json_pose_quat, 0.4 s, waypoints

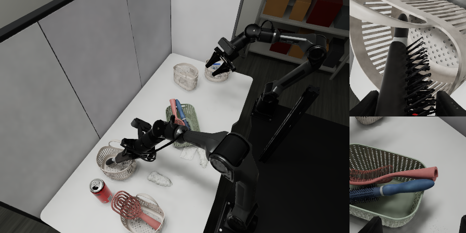R 287 -184 292, 58 59 -56, 76 -64 10, 50. L 458 277 154, 60 30 -75, -67 -33 -67, 38. Camera 137 558 897, 25 -56 -79, -91 -41 0
{"right": {"position": [0.287, -0.184, 0.292], "rotation": [0.154, -0.791, -0.392, -0.444], "gripper": 0.050}, "left": {"position": [0.458, 0.277, 0.154], "rotation": [0.303, -0.793, 0.495, -0.187], "gripper": 0.038}}

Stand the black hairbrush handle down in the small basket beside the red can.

{"left": {"position": [0.459, 0.277, 0.135], "rotation": [0.300, -0.796, 0.492, -0.182], "gripper": 0.000}}
